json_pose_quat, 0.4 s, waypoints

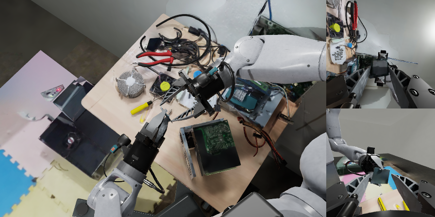R 307 -135 216, 4 98 -18, 100 -4 0, 50. L 298 -125 211, 40 -91 7, 12 13 98, 41. Camera 113 16 900, 29 -20 -94, -57 -82 0
{"right": {"position": [0.307, -0.135, 0.216], "rotation": [0.445, -0.552, -0.532, -0.462], "gripper": 0.050}, "left": {"position": [0.298, -0.125, 0.211], "rotation": [0.727, 0.653, 0.193, 0.091], "gripper": 0.041}}

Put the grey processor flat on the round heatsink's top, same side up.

{"right": {"position": [0.304, -0.153, 0.218], "rotation": [0.447, -0.559, -0.525, -0.461], "gripper": 0.052}, "left": {"rotation": [0.726, 0.653, 0.194, 0.091], "gripper": 0.000}}
